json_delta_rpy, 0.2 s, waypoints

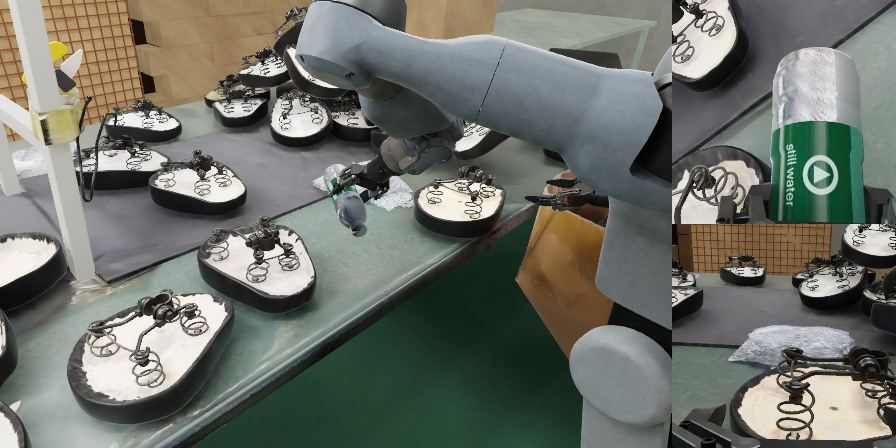R 366 -217 176, 96 13 -24, 14 -99 2, 103. L 600 144 170, 70 11 -71, -33 -82 -46, 55. Camera -161 756 661, 69 -53 -49, -61 -79 1

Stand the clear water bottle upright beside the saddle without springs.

{"left": {"position": {"x": 5.2, "y": 28.9, "z": 12.7}, "rotation": {"roll": 3.7, "pitch": -1.4, "yaw": -3.0}, "grip": 0.14}}
